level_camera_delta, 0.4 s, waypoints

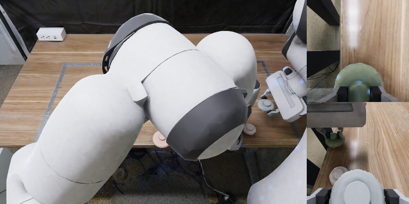R 442 676 517, -57 82 -1, -2 0 100, 62. L 272 733 433, 2 100 1, -2 -1 100, 26. Camera 781, 0 79 62, 100 0 0

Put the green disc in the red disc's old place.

R500500500500500500459 L382467600499500502474
